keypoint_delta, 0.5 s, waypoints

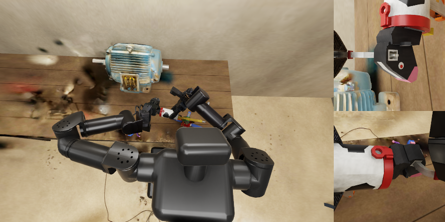R 28 1013 275, -56 77 -31, 23 50 83, 64. L -70 928 357, 21 67 71, -97 5 24, 8. Camera 1179, 0 96 29, 100 0 0

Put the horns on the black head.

R500500500509520533491479466 L506491530497547437482548440
